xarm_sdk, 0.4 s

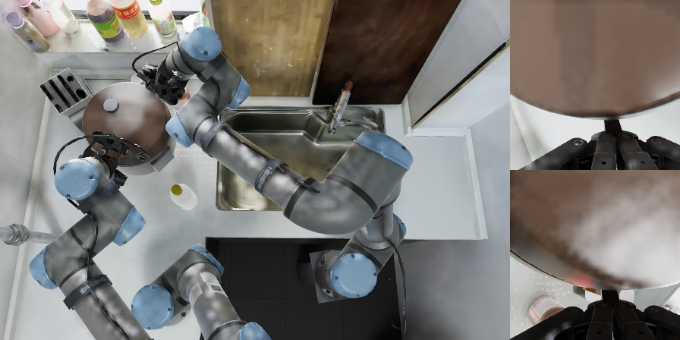R 593 201 290, 12 57 -82, 50 68 54, 0. L 376 344 296, 35 14 -93, -51 -80 -31, 0. Camera 66 -12 1256, 25 -4 -97, -15 -99 0
right.set_servo_cartesian([593.1, 201.5, 290.0, 146.3, -11.5, 151.2])
right.set_gripper_position(1)
left.set_servo_cartesian([376.0, 344.3, 296.4, -161.2, -11.7, -36.3])
left.set_gripper_position(2)

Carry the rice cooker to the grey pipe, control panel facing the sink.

right.set_servo_cartesian([586.2, 230.6, 280.0, 146.1, -12.1, 155.0])
right.set_gripper_position(3)
left.set_servo_cartesian([366.6, 355.7, 287.6, -161.0, -12.1, -33.5])
left.set_gripper_position(3)
